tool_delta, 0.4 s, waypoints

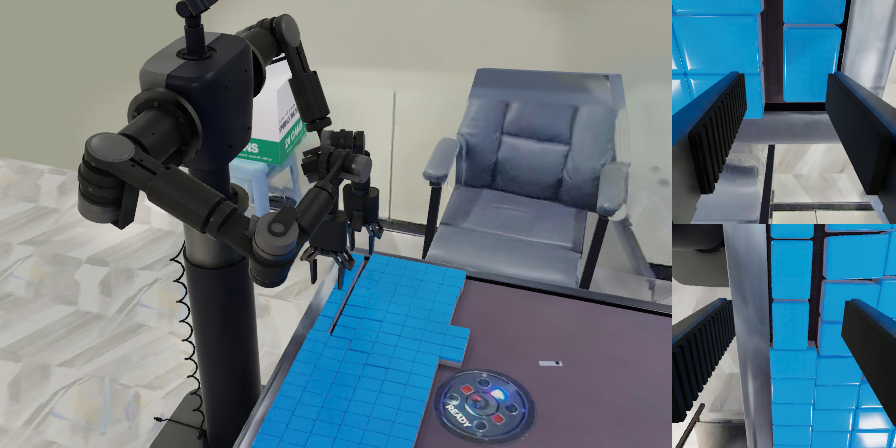R -20 1171 1467, -1 100 0, 95 1 -31, 58. L 68 1223 1678, 3 99 11, -95 0 31, 44. Camera 1293, 0 56 83, 100 0 0

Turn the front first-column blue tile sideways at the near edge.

R503501501499501500502 L498469465500500499517
